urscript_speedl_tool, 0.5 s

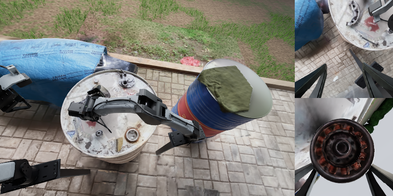R -165 636 375, 6 42 91, -56 -74 37, 96. L -445 504 240, 15 97 19, 81 -1 -58, 75. Camera 716, 11 86 49, 99 -12 0

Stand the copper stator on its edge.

speedl(in_tool([-0.024, 0.016, -0.035, 0.18, 0.16, 0.39]), a=5) # right
rq_move(0) # right
speedl(in_tool([0.000, -0.001, 0.000, 0.00, 0.00, 0.00]), a=5) # left
rq_move(59) # left
